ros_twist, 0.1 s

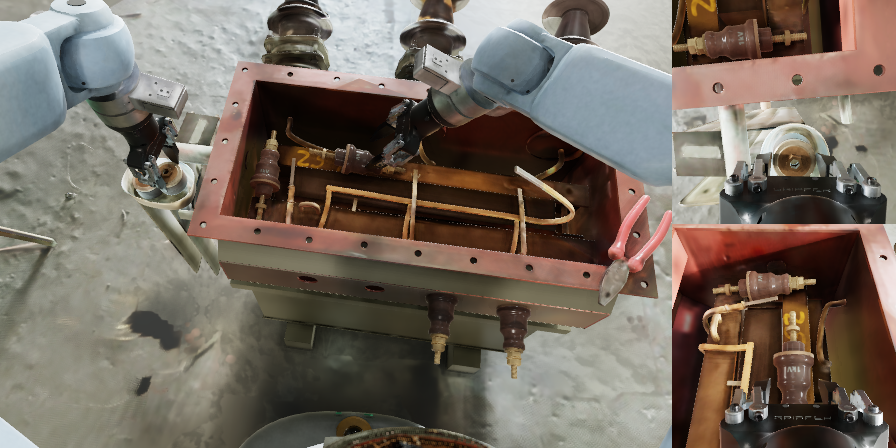R 569 -13 634, 6 54 -84, 99 -12 -1, 53. L 502 319 648, 1 -1 -100, -98 21 -1, 49. Camera 108 28 1380, 40 2 -92, 4 -100 0

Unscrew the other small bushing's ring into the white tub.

right_twist: {linear: {x: 0.040, y: -0.103, z: 0.216}, angular: {x: -0.49, y: -0.40, z: 0.41}}
right_gripper: {position: 0.053}
left_twist: {linear: {x: 0.004, y: 0.002, z: -0.075}, angular: {x: 0.00, y: 0.00, z: 0.00}}
left_gripper: {position: 0.006}
